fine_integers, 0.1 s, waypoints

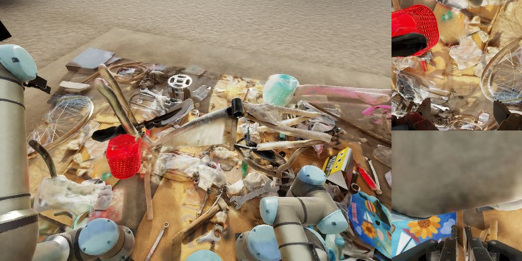R 96 -421 113, -23 3 -97, 15 99 0, 12. L 378 528 564, 46 0 -89, -1 100 0, 88. Camera -121 -48 960, 65 2 -76, 4 -100 1
9626,-42117,11339,-2206,-28995,-239,1196,37820,52849,56369,-159,26629,28,8760

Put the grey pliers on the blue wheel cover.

8831,-43150,11915,-4907,-29113,-281,24,37820,52848,56371,-159,26628,28,8760
